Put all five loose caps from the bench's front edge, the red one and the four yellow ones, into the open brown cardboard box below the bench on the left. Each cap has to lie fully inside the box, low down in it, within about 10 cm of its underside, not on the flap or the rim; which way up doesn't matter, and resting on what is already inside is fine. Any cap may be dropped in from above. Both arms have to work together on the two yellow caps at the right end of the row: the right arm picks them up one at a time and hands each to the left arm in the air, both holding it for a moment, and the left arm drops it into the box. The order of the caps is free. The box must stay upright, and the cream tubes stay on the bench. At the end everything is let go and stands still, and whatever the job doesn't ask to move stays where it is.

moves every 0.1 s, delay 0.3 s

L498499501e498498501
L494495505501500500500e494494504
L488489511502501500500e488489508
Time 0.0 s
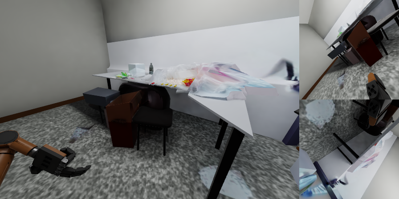C523 R657574324499535594498594465150e660616216 L375648362498538592600500502151e334630287 E500523

L483483517503502500500e483482512
L478477522504502500500e479477515
L474470526505501500500e477471517
L472462531507501500500e476465520
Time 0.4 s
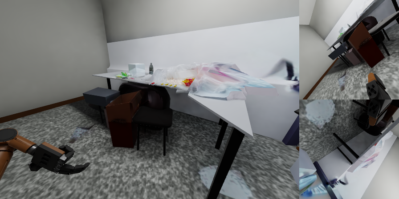C523 R657574324499535594498594465150e660616216 L371644366499536593600499501151e331626289 E500523

L472454535508501500500e477459523
L473445538509501500500e479453526
L475437541511501500500e483448527
L479429543512500500500e488445528
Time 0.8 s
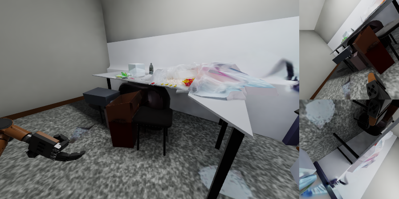C523 R657574324499535594498594465150e660616216 L360630378502527596600498499151e321613297 E500523

L485422543514500501500e495442528
L491416543516501501500e501440528
L498411540516501501500e508439528
L505408536517501502500e514441526
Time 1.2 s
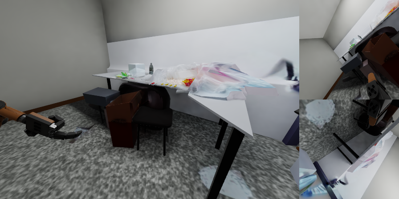C523 R657574324499535594498594465150e660616216 L351601396503510600600498498151e315591309 E500523

L512407531519501502500e520445523
L519409525519501502500e524449521
L525412520518502502500e529452519
L528418514518503502500e531455516
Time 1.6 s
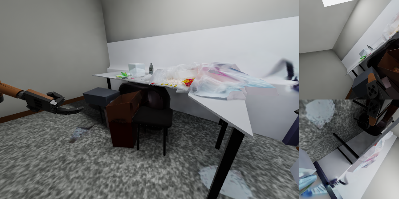C523 R657574324499535594498594465150e660616216 L351562412504483598600500496151e319565320 E500523

L530426509517503502500e531462513
L530435504515502501500e530469510
L529446501512502501500e525476507
L525458499510502502500e521482506
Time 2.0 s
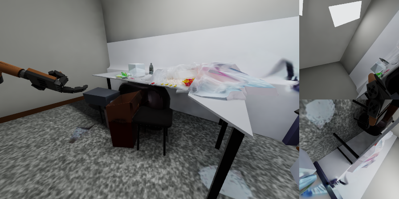C523 R657574324499535594498594465150e660616216 L361525420508456590600504493151e331546327 E500523

L518471499507502502500e515487505
R500498500 L511482498504501500500e509493503
L504493499e504498501
hold
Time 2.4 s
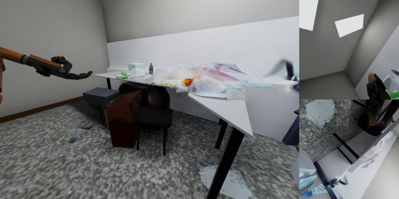C523 R657574324499535594498594465150e660616216 L372503420512442580599507491151e341536330 E500523

hold
hold
hold
R500476500500500500460 L501477500500500500460
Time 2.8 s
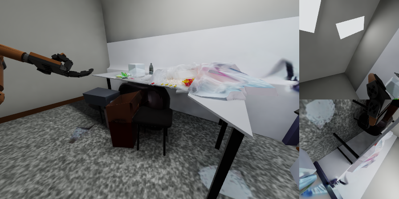C523 R657574324499535594498594465150e660616216 L374501420512440579599507490151e343535330 E500523

R500453500500500500460 L501455499502497499460
R500468500500500499460 L500465499500502500460
R500468500500500500460e509462494 L501466499501500500460e518463504
R500474500500500501488e507463493 L499472502499502501487e512468503
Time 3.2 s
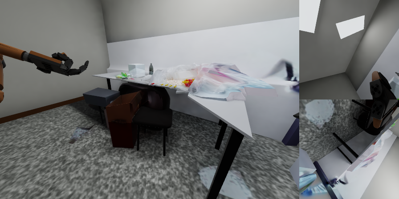C523 R657569324499535594498594465111e661614215 L374496420510439579599507492111e344532330 E500523

R498469500499499499491 L501467499501500500491
R500475500 L500474499500500499500
R500491500 L500488501498503501500
R500475500e504466496 L500475500500500500500
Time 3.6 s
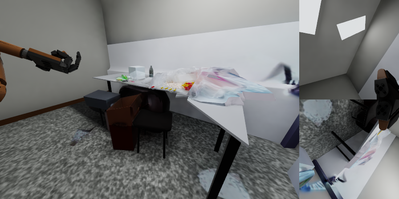C522 R654567327500535594498594465061e659610215 L373494426512438578599508491061e345530338 E500523

R500474500e505463495 L499475502499502500500
R499469500 L501467499501500500500
R500475500 L499475502498502501500
R499467500 L501466499500499500500
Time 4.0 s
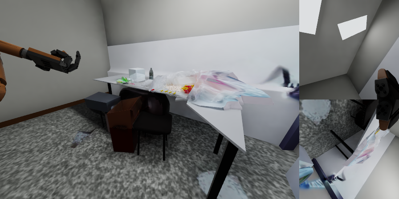C522 R654566329500534594498594466061e660607216 L372493426511438578599507491061e345528338 E500523

R500474500e504465497 L499475501499500500500
R500491500e500469498 L499488501498504501500
R500475500 L500475501500500500500
R500475500 L499474502499501501500
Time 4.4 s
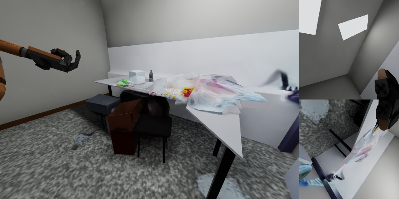C522 R654564325500534594498594466061e662604212 L373491424511438578599507492061e346527336 E500523

R499468500 L501467499501500500500
R500474500e503466497 L499475501498502500500
R500468500e506460496 L500467499500500500500
R500475500 L499475501500500500500
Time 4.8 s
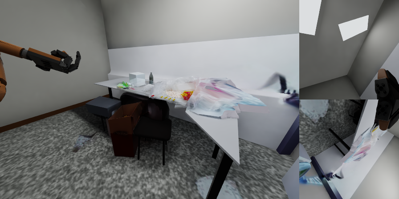C522 R652565326501535594498594465061e660602213 L372492428512438578599507490061e344527340 E500523

R499491500 L500488501498504501500
R500475500 L500475500500500500500
R500474500 L499474502499501501500
R499467500e506461497 L501467499501499500500
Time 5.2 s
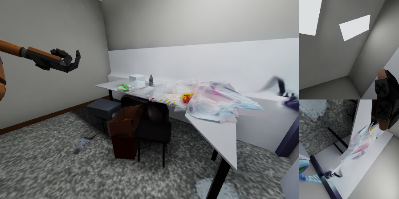C522 R653565329499535594499594465061e664599215 L372492427511438578599507491061e345526339 E500523

R500474500e505463497 L499474501498502500500
R499492500 L499489501498503501500
L499498502
R500498500 L500498501
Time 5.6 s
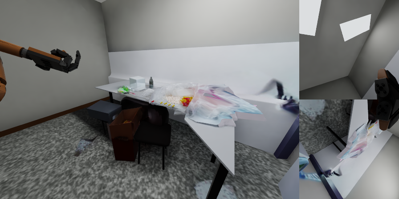C522 R656562327500534594498594466061e667596212 L375489426511438578599507491061e348525338 E500523

Re501505498 Le501505499
Re502507498 Le501507498
Re503505498 Le502507498
Re503505498 Le503506499
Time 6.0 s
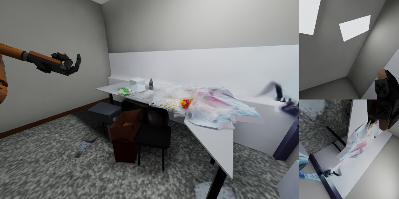C522 R653569328500535594498594465061e664599213 L372496427513440579599508489061e344529339 E500523

Re503505498 Le503506499
Re504504497 Le502507499
Re504504497 Le502507498
Re504504497 Le503506499
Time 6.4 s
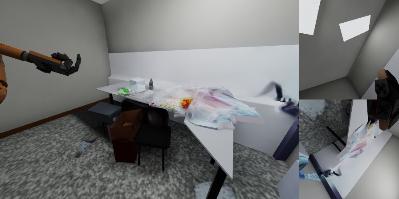C522 R653569328500535594498594465061e663599214 L372495427513440579599508489061e343529339 E500523

Re504504497 Le503506499
Re504504497 Le503506499
Re504503497 Le503506499
Re504503497 Le503506499
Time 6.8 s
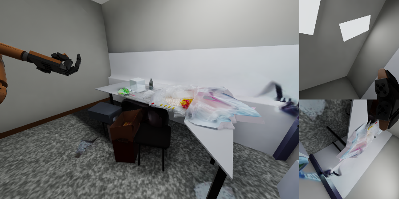C522 R653569328500535594498594465061e663599214 L372496427513440579599508489061e343529339 E500523

R501499502e501500501
R501496506499500501500e505500504
R501493512498499502500e510498507
R500490518497497503500e517496513
R500488524496496503500e522495518
R498485530495496503500e525493522
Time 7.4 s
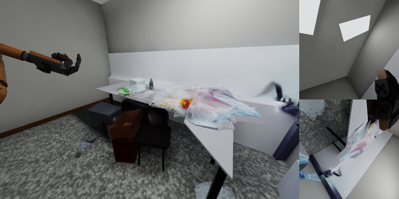C522 R653568330499536593497593464061e665599215 L372496427513440579599508489061e343529339 E500523

R495482534494495504500e528491526
R492480537493494504500e530488530
R488478540492494504500e530485534
R483477543491494504500e530482538
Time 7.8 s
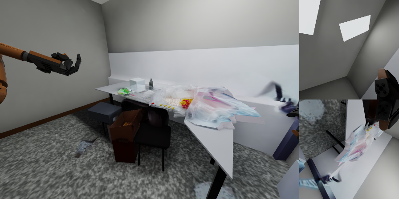C522 R654562341492542590494590457061e674596223 L372496427513440579599508489061e343529339 E500523

R478477544490494504500e529478541
R472477544489494503500e526474544
R466477542489494502500e523471547
R461478541488494502500e519468549
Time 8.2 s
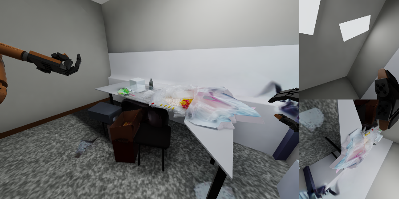C522 R649553360481553583492583445061e687590237 L372496427513440579599508489061e343529339 E500523

R457481538487494501500e514465550
R453483535487495500500e509462549
R450486531487496500500e504459548
R447489527487497499500e499458547
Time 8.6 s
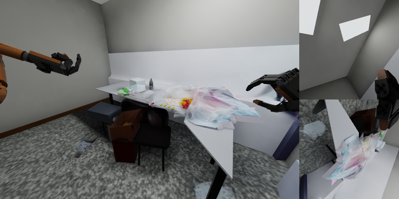C522 R634544378472566570493571430061e696577257 L372496427513440579599508489061e343529339 E500523

R447493522487498497500e494458544
R448495517487499497500e489458541
R449498514488500496500e485459538
R451502510489501496500e482461535
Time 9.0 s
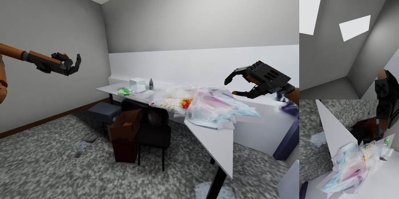C522 R614539392469579553496555417061e698560277 L372496427513440579599508489061e343529339 E500523

R455505506490501496500e480462530
R460503503492502495500e478462525
R465503501494503494500e477466521
R469506499494503495500e477471518
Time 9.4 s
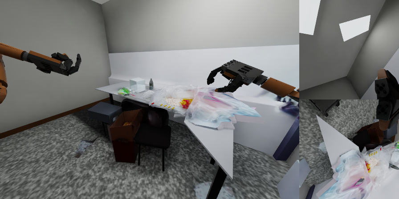C522 R593539398473589538497538408061e692543293 L372496427513440579599508489061e343529339 E500523

R474506499495503496500e479476514
R479505498496502497500e481480511
R483504498497502497500e485484508
R488503498498502498500e488489506
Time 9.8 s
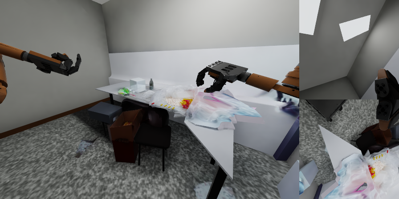C522 R580541399481594529495529404061e683530301 L372496427513440579599508489061e343529339 E500523

R493502499e494494503
R498501500e498498501
hold
hold
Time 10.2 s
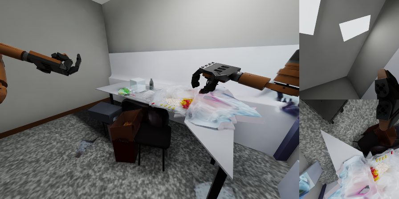C522 R573543398484595526493525403061e677524305 L372496427513440579599508489061e343529339 E500523

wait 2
B505500500
B510500499
B515500498
B519500497
B521500497
B522500497
B522500497
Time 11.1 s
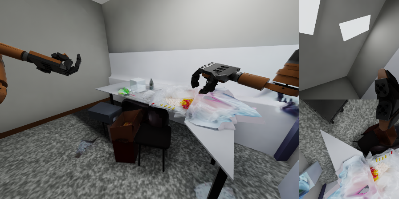C522 R573543399484595526493525403061e676523305 L372496427513440579599508489061e343529340 E500523

B522501497
B522501496
B522500496
B521500496
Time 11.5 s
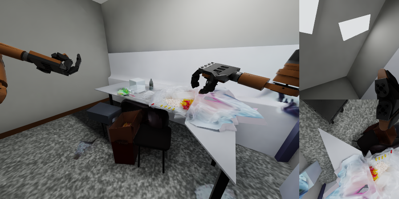C522 R574542399484595526494525403061e678522306 L372494425513440579599508490061e345528337 E500523

B521500496
B521501496
B522501496
B522500496
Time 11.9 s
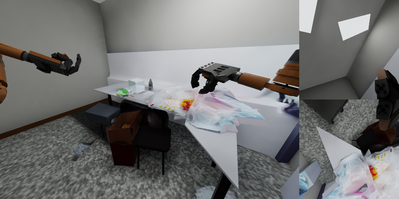C522 R575543400485595526492525404061e678524305 L374496430514440579599508488061e345529342 E500523

B522500496
B522500496
B522500496
B522500496
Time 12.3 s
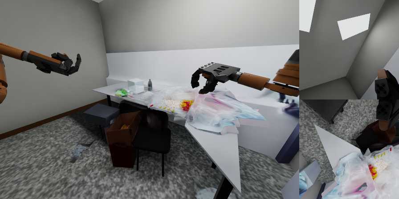C522 R578544400484595526493525403061e681524306 L376496428513440579599508489061e348530340 E500523

B522500496
B522500496
B521500496
B521500496
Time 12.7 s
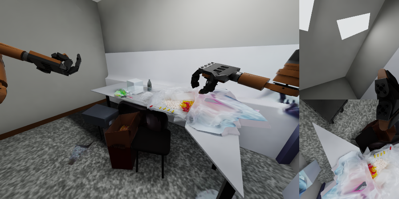C522 R570545400485595526492525404061e673525306 L368497429514440579599508489061e340531342 E500523

B521500496
B522500496
B522500496
B522500496
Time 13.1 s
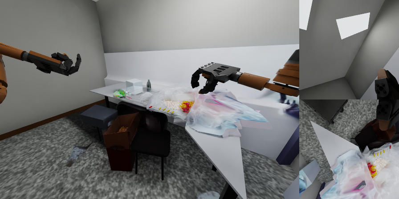C522 R576548401485595526492525404061e678528307 L375501431514440578599508488061e345534344 E500523

B522500496
B522499496
B522499496
B522499496
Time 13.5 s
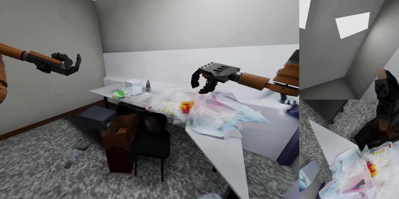C522 R575546398485595526492525404061e678527303 L374499427514440579599508489061e345532339 E500523

B522499496
B522499496
B521499496
B521499496
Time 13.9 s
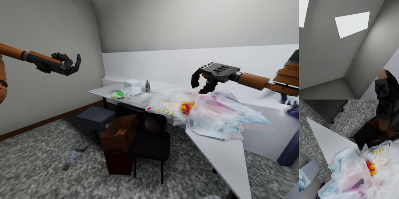C522 R574543399485595526492525404061e676524304 L372496429514440578599508488061e343529341 E500523

B521499496
B522499496
B522499496
B522499496
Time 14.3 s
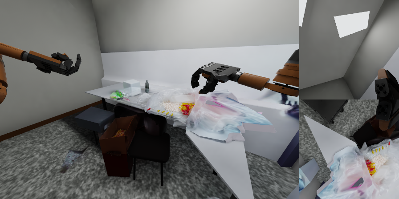C522 R579543399484595526493525403061e683524306 L378496427513440579599508489061e350529339 E500523

B522499496
B522499496
B522499496
B522499496
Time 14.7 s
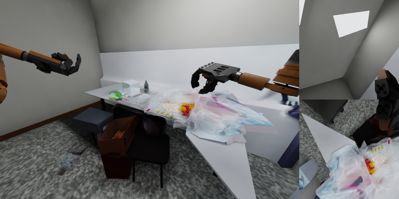C522 R576544400484595526493525403061e680524307 L375496428513440579599508490061e347530340 E500523

B522499496
B522499496
B522499496
B521499496
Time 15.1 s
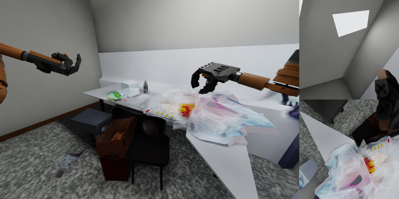C523 R575545398485595526492525404061e678526304 L373498428514440579599508489061e345531340 E500523

B521499496
B521499496
B522499496
B522499496
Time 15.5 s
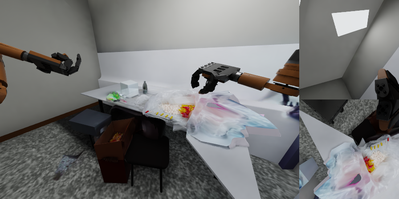C522 R571543396484595526493525403061e674523303 L369495424513440579599508490061e341529336 E500523

B522499496
B522499496
B522499496
B522499496
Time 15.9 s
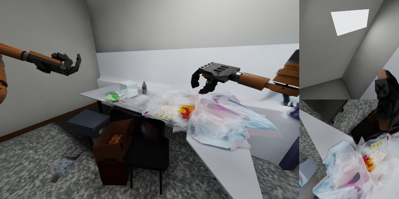C522 R577545400484595526494525403061e681525307 L375497427513440579599508490061e348531339 E500523

B522499496
B522500496
B522500496
B522500496
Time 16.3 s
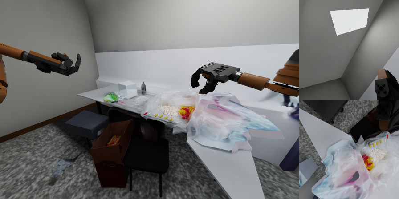C522 R575543401484595526493525403061e678524308 L373496429513440579599508489061e345529341 E500523

B522499496
B521499496
B521499496
B521499496
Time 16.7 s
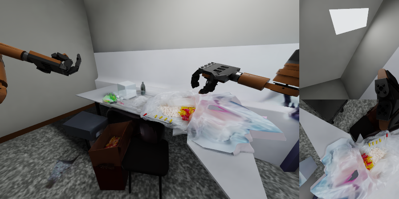C523 R575546397485595526492525404061e678527303 L374499426514440579599508489061e345532338 E500523

B522499496
B522499496
B522499496
B522499496
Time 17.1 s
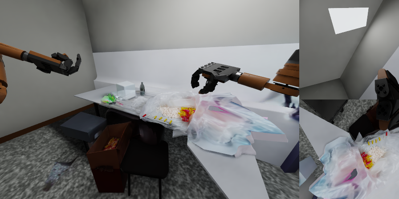C522 R577545403484595526493525403061e681525309 L375497430513440579599508490061e347531342 E500523

B522499496
B522499496
B522499496
B522499496
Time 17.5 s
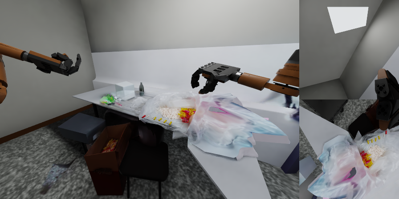C522 R576543401484595526494525403061e681523309 L374495427512440579599508491061e347529339 E500523

B522499496
B522499496
B522499496
B522499496
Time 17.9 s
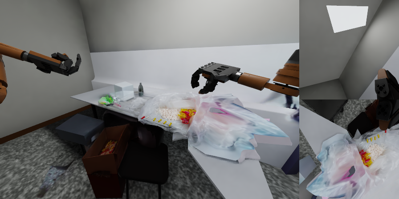C523 R575547399484595526493525403061e679527306 L373499427513440579599508490061e346532339 E500523

B522499496
B521499496
B521499496
B521499496
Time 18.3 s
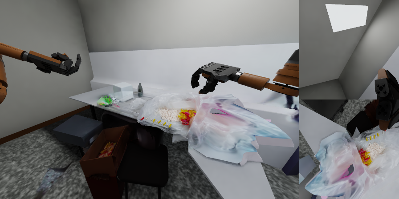C523 R575545398484595526493525403061e679526305 L374498427513440579599508489061e345531339 E500523

B522499496
B522499496
B522499496
B522500496
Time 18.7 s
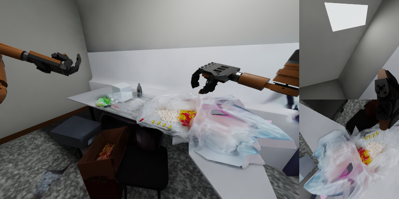C522 R575546399484595526493525403061e678526305 L373498427513440579599508489061e345531339 E500523

B522500496
B522500496
B522499496
B522499496
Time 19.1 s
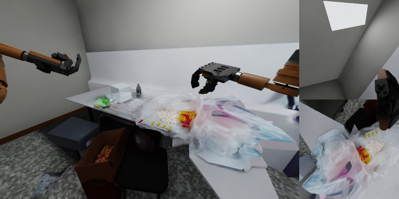C522 R576542399484595526493525403061e679523306 L374495427513440579599508489061e346528340 E500523

B522499496
B522499496
B522499496
B522499496
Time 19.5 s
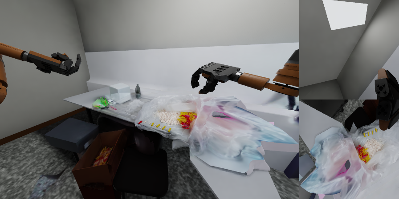C523 R580544399485595526492525404061e682525305 L378497429514440578599508488061e349530342 E500523

B521499496
B521499496
B521499496
B522499496
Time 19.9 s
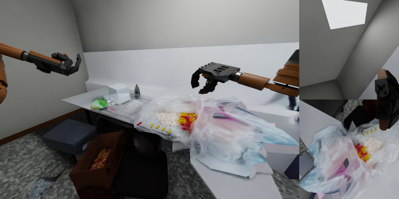C523 R574546400484595526493525403061e678526307 L373499428513440579599508490061e345532340 E500523

B522499496
B522499496
B522499496
B522499496
